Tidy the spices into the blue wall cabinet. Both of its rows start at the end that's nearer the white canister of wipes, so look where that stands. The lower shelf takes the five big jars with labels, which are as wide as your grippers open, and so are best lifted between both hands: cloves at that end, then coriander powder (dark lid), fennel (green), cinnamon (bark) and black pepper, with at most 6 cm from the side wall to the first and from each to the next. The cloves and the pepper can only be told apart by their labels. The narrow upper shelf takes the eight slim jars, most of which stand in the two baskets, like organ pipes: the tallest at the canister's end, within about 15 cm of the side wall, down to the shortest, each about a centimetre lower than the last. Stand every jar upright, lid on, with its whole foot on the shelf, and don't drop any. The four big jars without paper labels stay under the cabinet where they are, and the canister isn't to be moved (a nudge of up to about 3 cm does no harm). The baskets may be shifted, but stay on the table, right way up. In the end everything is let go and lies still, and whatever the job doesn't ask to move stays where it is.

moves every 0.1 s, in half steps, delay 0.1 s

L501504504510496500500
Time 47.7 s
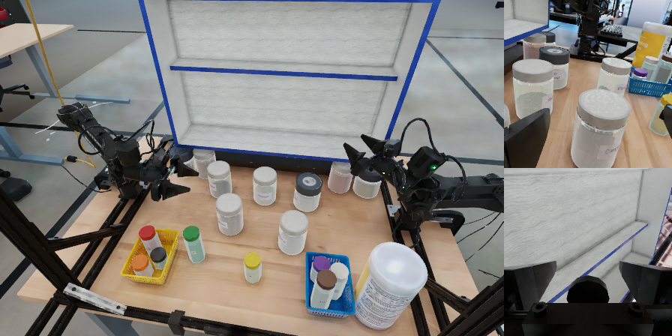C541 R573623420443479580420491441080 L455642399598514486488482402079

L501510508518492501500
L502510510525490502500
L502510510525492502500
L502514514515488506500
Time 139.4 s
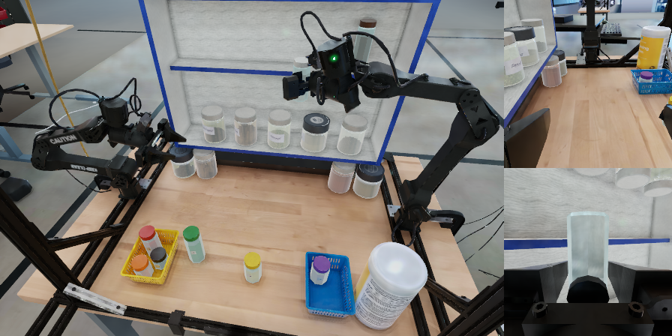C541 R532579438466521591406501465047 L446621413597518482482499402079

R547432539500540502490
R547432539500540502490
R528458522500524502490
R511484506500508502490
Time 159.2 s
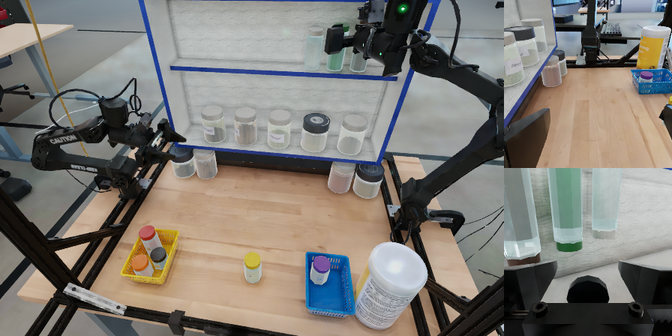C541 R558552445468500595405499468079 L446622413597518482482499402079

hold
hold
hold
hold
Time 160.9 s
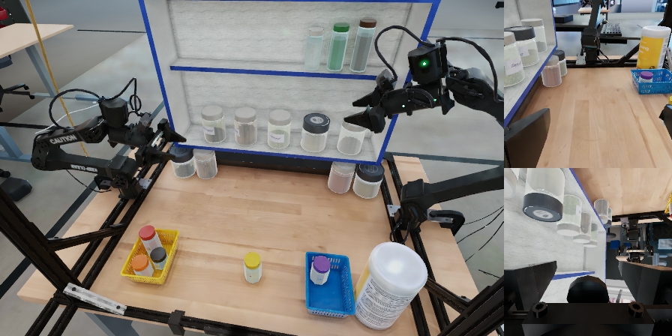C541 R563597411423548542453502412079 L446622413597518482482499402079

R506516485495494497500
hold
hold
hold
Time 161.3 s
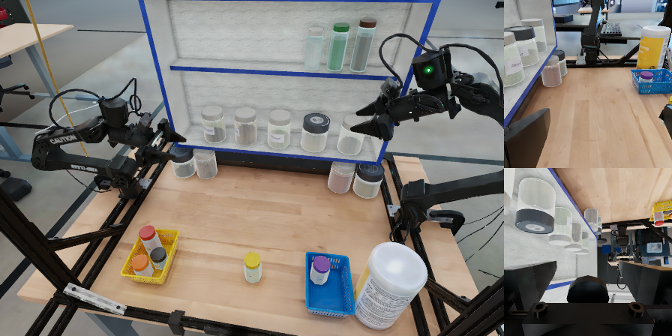C541 R565599408422550538456500410079 L446622413597518482482499402079

hold
L502506488503506504500
L503526455508522513500
L500550413516546522500
L487574379523566529500
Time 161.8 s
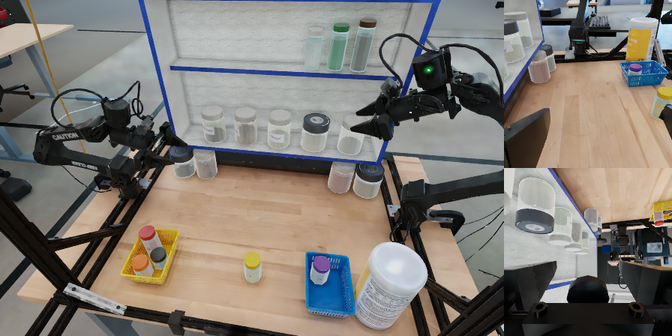C541 R565599408422550538456500410079 L447625407593524473472501404079

L464590360525580532500
L435598356528586534500
L413596372529584530500
L403586398526576524500
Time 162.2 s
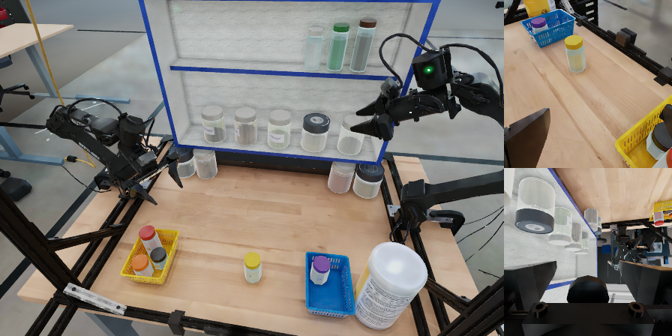C541 R565599408422550538456500410079 L438642380559550437425504433079

L414568429519562519500
L441542459512540512500
L475518484505516505500
L495504497
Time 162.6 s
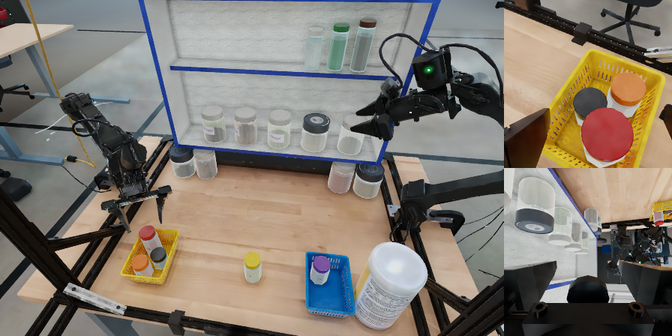C541 R565599408422550538456500410079 L424655367526564428406500466079

hold
hold
hold
hold
L500512500502500500483
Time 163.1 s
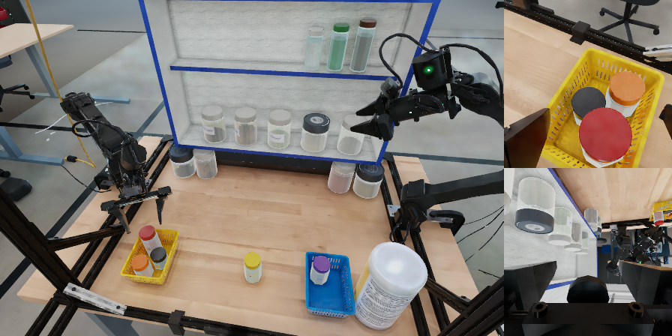C541 R565599408422550538456500410079 L424655367526564428406500466079

L500522500502500500483
L500528500500500500488
L498528500
L500524500
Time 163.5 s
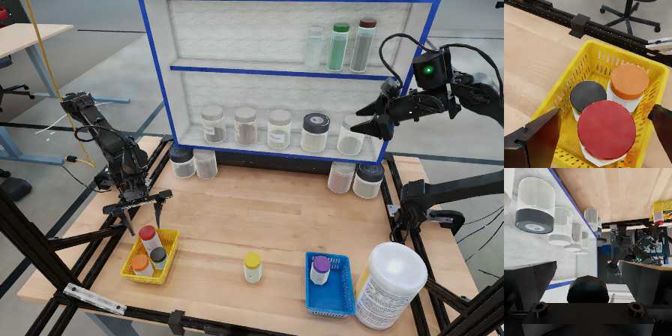C541 R565599408422550538456500410079 L424659367526565428406500466063

L500526500
L502522500
L502518500
L500514500
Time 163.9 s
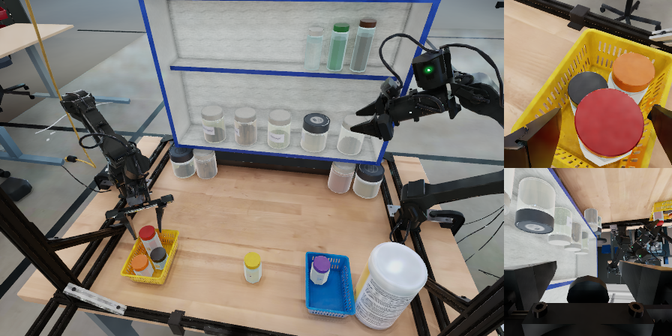C541 R565599408422550538456500410079 L424664367526565428406500466062

L500512500
L500508498
L500508500
L500504500500500500465
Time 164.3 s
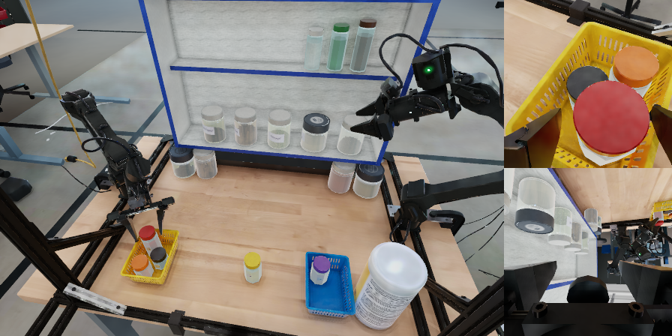C541 R565599408422550538456500410079 L424666367526565428406500466062

L500500500500500500465
L500500500500500500476
L500500500500500500481
L500500500500500500481
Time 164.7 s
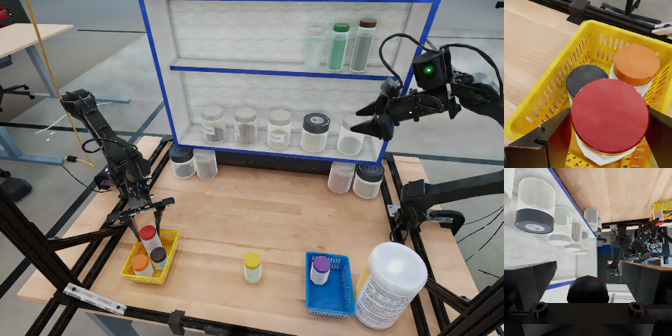C541 R565599408422550538456500410079 L424666367526565428406500466047

L500500498500500500481
L500484500
L500466500
L500442500
L500426500
L500414500
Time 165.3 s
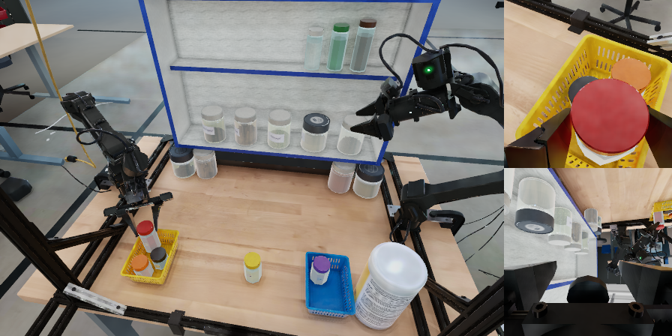C541 R565599408422550538456500410079 L424659367526565429406500466047

L500406500
L500440500
L500480502
hold
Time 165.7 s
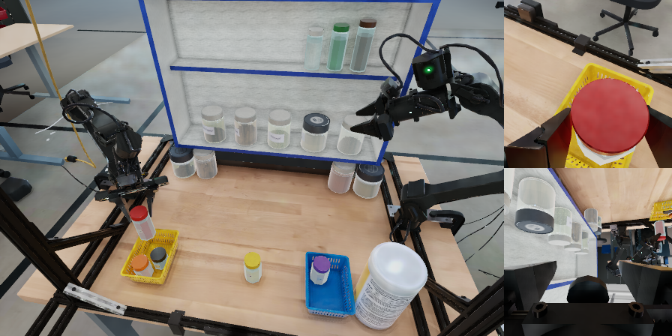C541 R565599408422550538456500410079 L424645367526565429406500465047

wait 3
L506498499500498500490
L520496499501490504490
L543492501503478506490
L567490504505464507490
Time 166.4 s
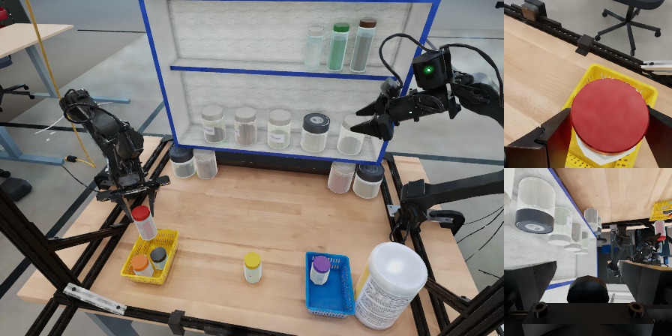C541 R565599408422550538456500410079 L426645367528566430408499462047

L588488508507452509490
L605492514508444511490
L621492522508436511490
L634496530506430509490
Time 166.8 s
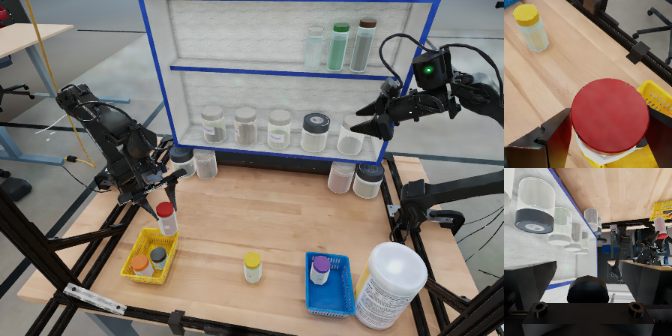C541 R565599408422550538456500410079 L445643369545571446426496433047

L642502538505426507490
L648506550505422505490
L647516560505420503490
L642524567504420499490
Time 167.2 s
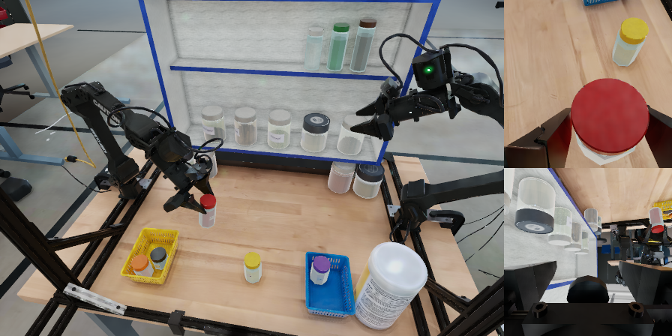C541 R565599408422550538456500410079 L472644378561576478469497405047

L635528576503422495490
L624534582503424491490
L610538584502430490490
L594542584504436489490
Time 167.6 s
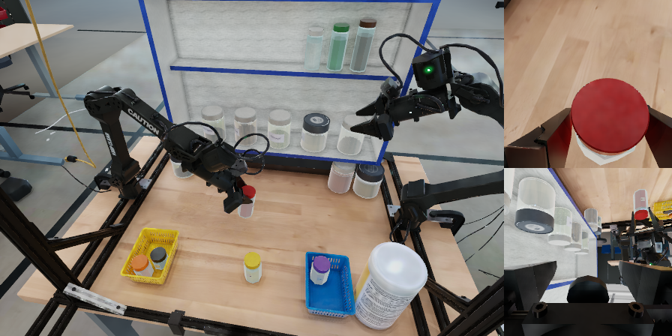C541 R565599408422550538456500410079 L498651393566573515521500402047

L579540579504442489490
L564538571504450489490
L550530559502462490490
L533524545503472491490
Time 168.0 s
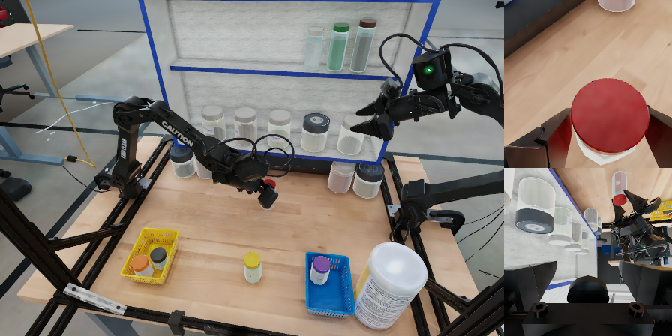C541 R565599408422550538456500410079 L513659408561568542556501417047

L518514527503484493490
L508504511502494498490
hold
hold
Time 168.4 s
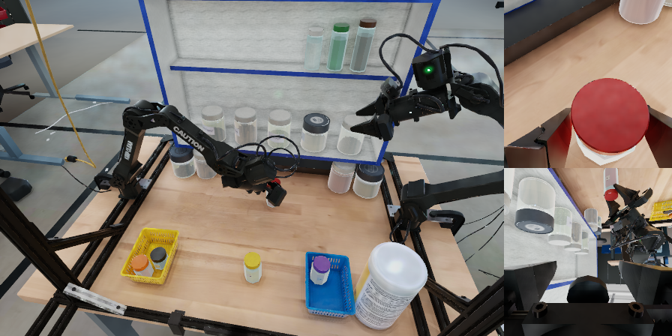C541 R565599408422550538456500410079 L516662413559565548564500423047

hold
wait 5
L500510500
L500520500
L498522500
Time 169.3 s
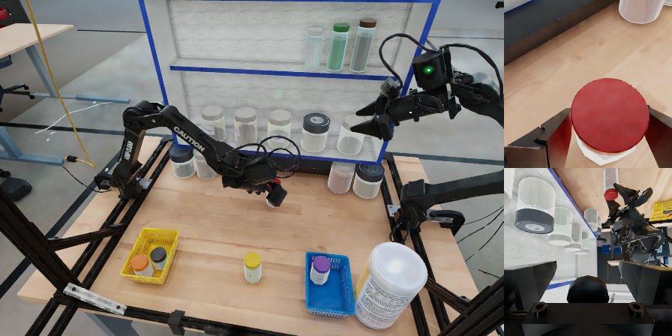C541 R565599408422550538456500410079 L516663413559565548564500423047

L500518500
L500516500
L500512500
L500510500
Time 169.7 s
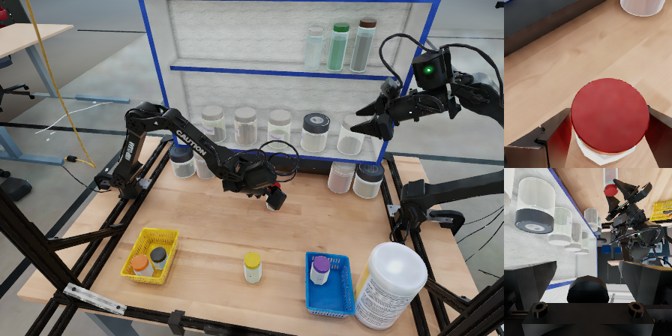C541 R565599408422550538456500410079 L516666413559565548564500423047

L500508500
L500506500500500500514
L498504500500500500512
L498506500500500500510
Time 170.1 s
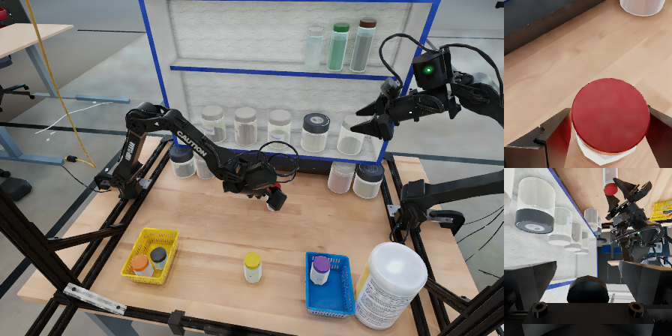C541 R565599408422550538456500410079 L516667413559565549564500423052

hold
hold
hold
L498506500509498491500
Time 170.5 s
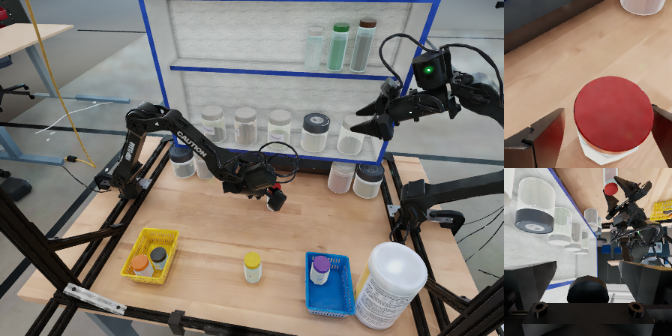C541 R565599408422550538456500410079 L516667413559565548564499423057

L500510500517498479500
L502510500522500474500
L500510500522500474500
L500510502522498474500
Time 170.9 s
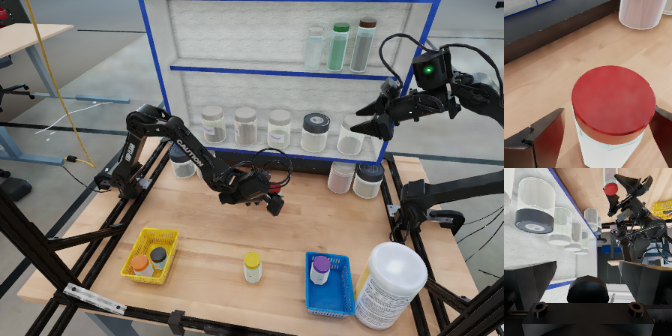C541 R565599408422550538456500410079 L516669413567550555564500423057

L500508502522498472500
L500510500522500472500
L500510502522500474500
L500510502520498475500
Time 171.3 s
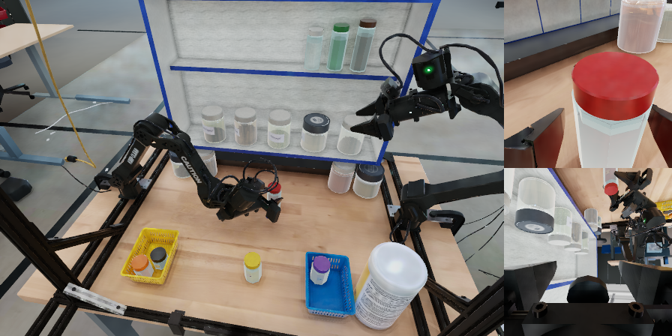C541 R565599408422550538456500410079 L517671413574528561564500423057

L500508500520498473500
L498508500520500475500
L498508500521500477500
L500502500512500486469
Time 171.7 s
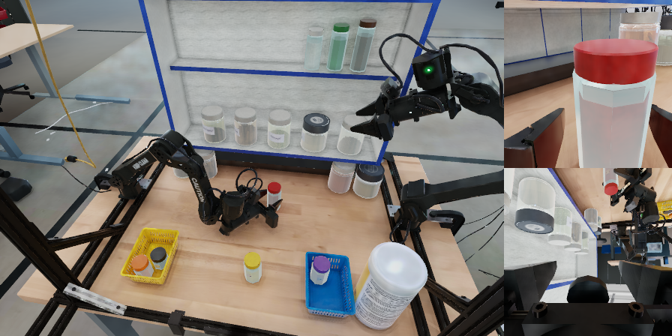C541 R565599408422550538456500410079 L517673413577506564564500423057

L500498500503500495469
L502500500498500500479
L500504500500500500481
L500502500500500500481
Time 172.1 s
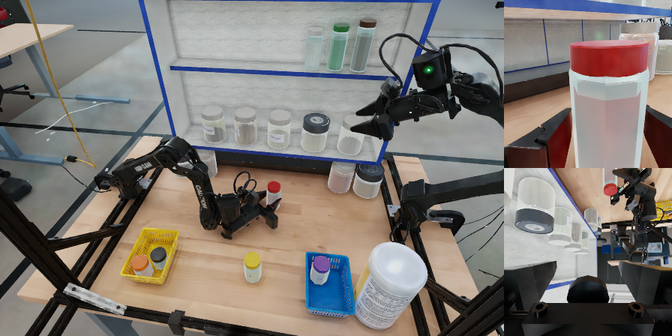C541 R565599408422550538456500410079 L517673414577500564564500423047

L500502498500500502481
L500480500
L498460500
L499430504
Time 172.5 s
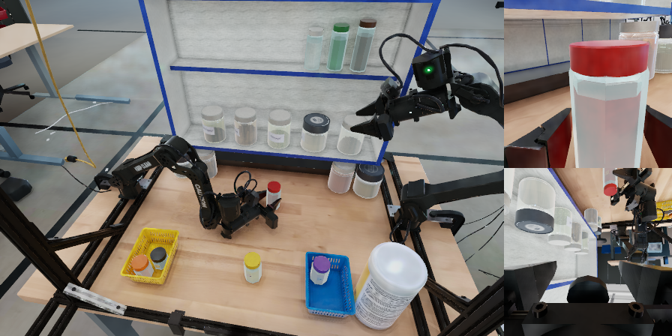C541 R565599408422550538456500410079 L516672413577501564564501423047

L501406506
L503398520500496498490
L507396533500492498490
L508394541500492498490
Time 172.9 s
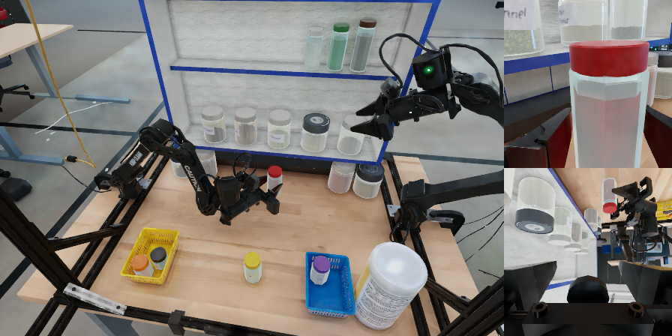C541 R565599408422550538456500410079 L517654415576501565565501424047

L508392541500492498490
L508394541500492498490
L508394539500492498490
L508392541500490498490
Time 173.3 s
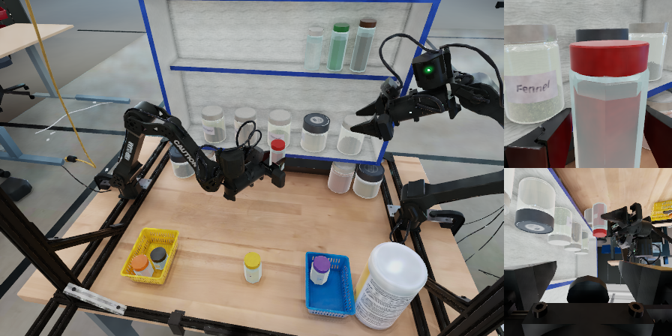C541 R565599408422550538456500410079 L519634424572501570570500428047

L508392541500490498490
L507392541500492498490
L508394537500492498490
L508392539500492498490
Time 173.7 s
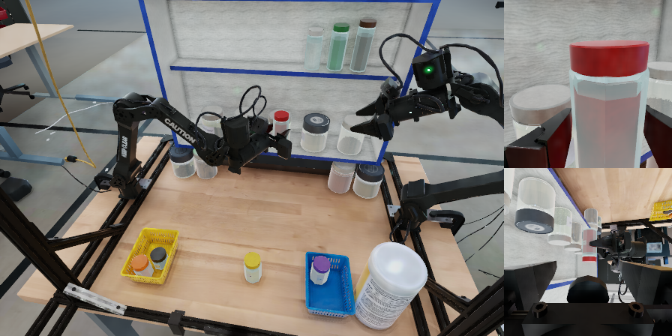C541 R565599408422550538456500410079 L521614431568501574574500432047

L507392541500492498490
L507392541500492498490
L505392542500492498490
L504394540500492498490
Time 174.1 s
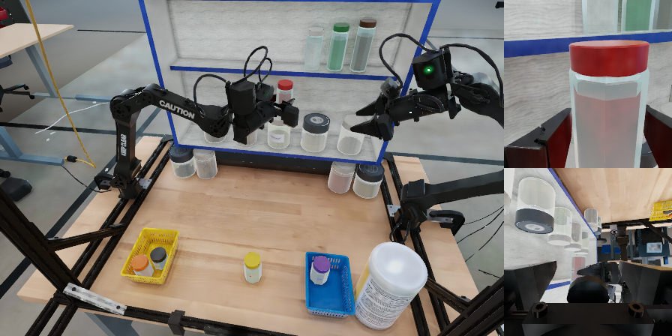C541 R565599408422550538456500410079 L524593439563501577577500437047

L506392540500492498490
L507394541500492500490
L505394542500492500490
L502436524500494498490
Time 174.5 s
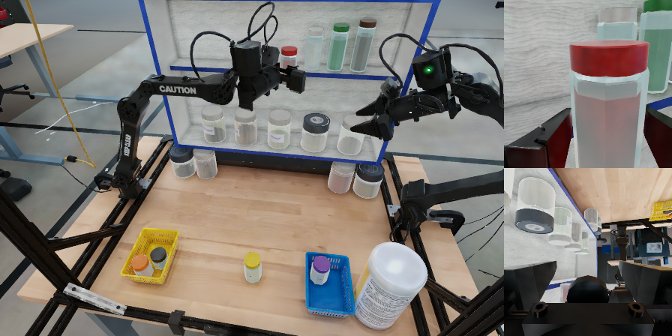C541 R565599408422550538456500410079 L526573447559501581581500441047

L499476508
hold
hold
L496494501
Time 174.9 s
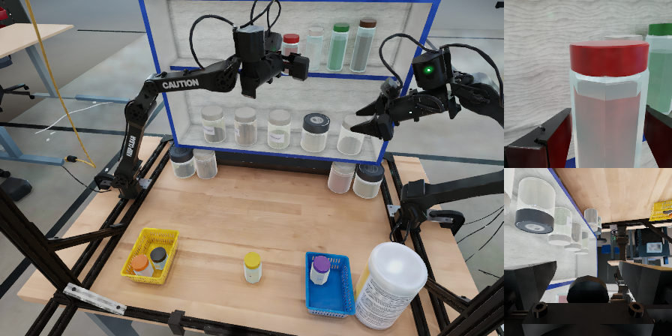C541 R565599408422550538456500410079 L526568449558501581581500442047

L498496502
hold
L496496501
hold
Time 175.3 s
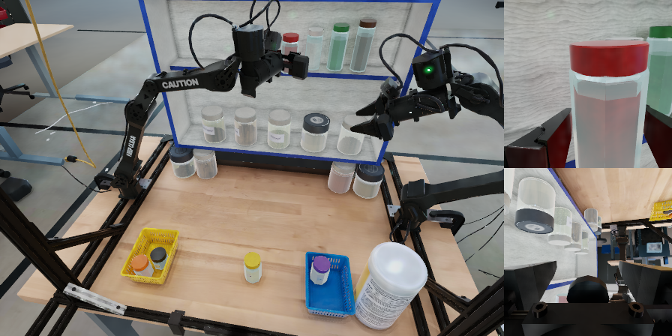C541 R565599408422550538456500410079 L526568449558501582582500442047

hold
hold
hold
L504500510
L505500521
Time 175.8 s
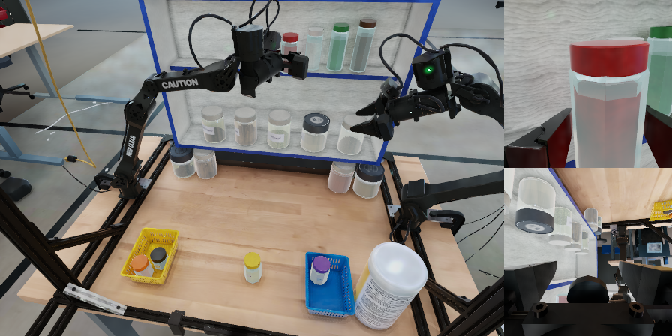C541 R565599408422550538456500410079 L526568449558500582582500442047

L504500526
L504500526
L504500526
L506500525
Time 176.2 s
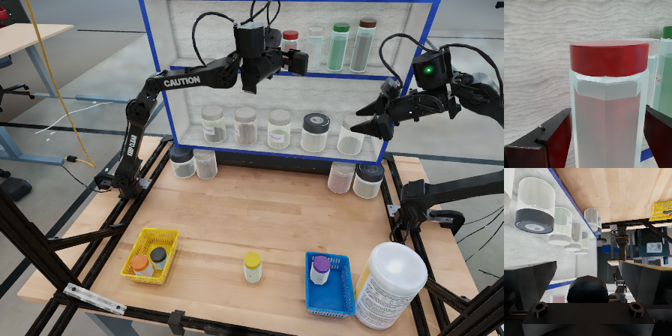C541 R565599408422550538456500410079 L527568454557501582582500443047

L504500526
L504500526
L506502525
L504500528
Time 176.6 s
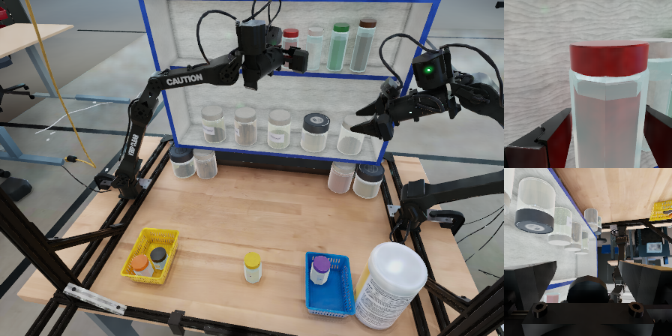C541 R565599408422550538456500410079 L528568460557501582582500443047

L504502526
L504500526
L506502523
L506506523
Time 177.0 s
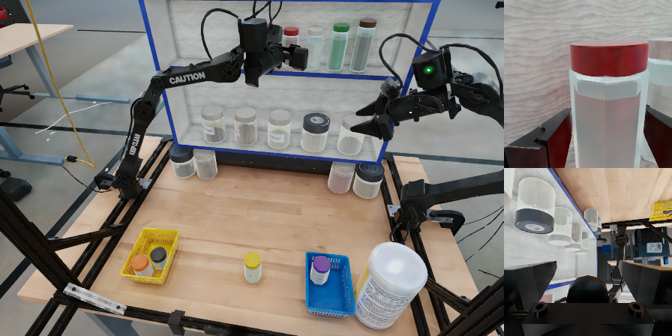C541 R565599408422550538456500410080 L528568465557501582582500443047

L505510517
L504512512
L501514508
L501512504
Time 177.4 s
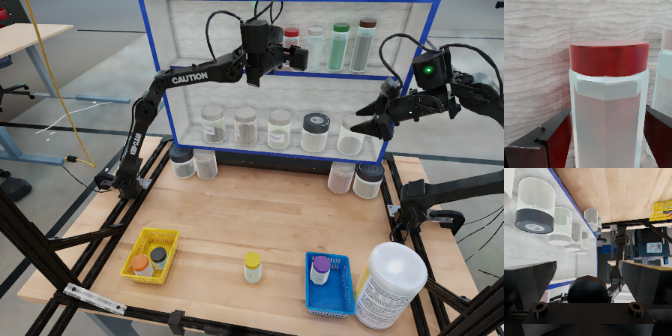C541 R565599408422550538456500410080 L529571468557501582582500443047

L501510504
L500506502
L500504500502500498514
L500504500502500500512
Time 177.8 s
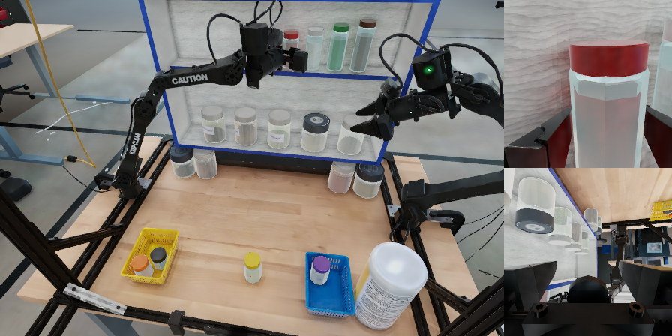C541 R565599408422550538456500410080 L529572468558500582582499442047

L500502502500500502510
hold
hold
hold
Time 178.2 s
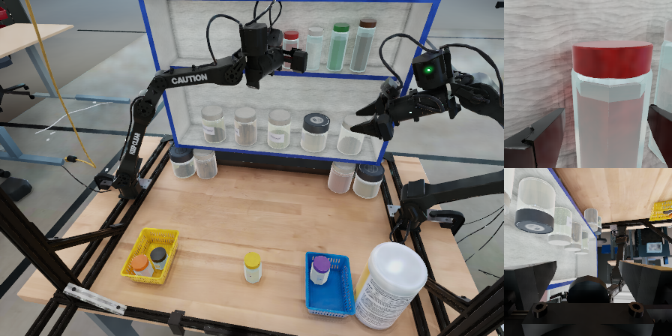C541 R565599408422550538456500410080 L529572469558500582582500442057

L494496491
L485486480
L474470462
L465462455500502500500
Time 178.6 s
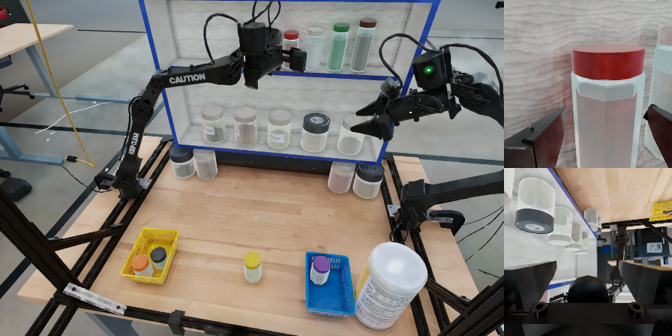C541 R565599408422550538456500410080 L527570466558500582582500442057

L469464456500516500500
L474468462502530500500
L478474465502536500500
L478474463502536500500
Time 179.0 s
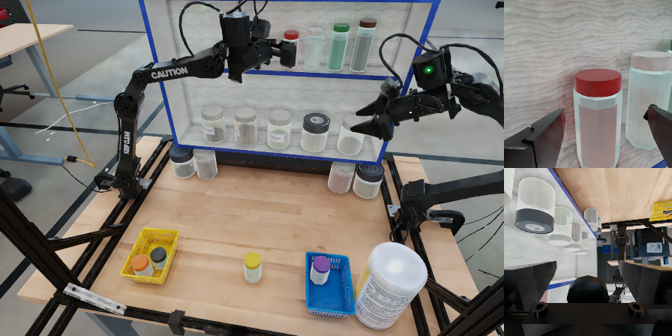C541 R565599408422550538456500410080 L522563458568500573573500432057

L486482478500522500500
L497496492500508500500
hold
hold
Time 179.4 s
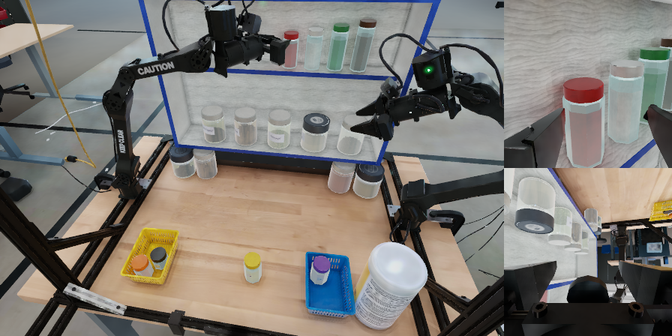C541 R565599408422550538456500410080 L520560454577500564564499423057

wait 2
L503504495500502502500
L519518479500508502500
L542542455500518502500
L562568432500528502500
